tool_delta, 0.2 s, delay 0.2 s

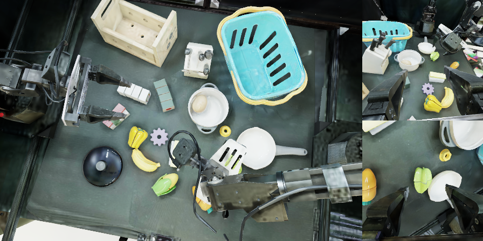R 110 611 12, 20 94 27, 50 -33 80, 67. L -128 495 145, 96 24 -10, -5 -20 -98, 68. Camera 699, 0 98 20, 100 0 0

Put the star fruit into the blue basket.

R502490504488497509500 L500500500500500500500
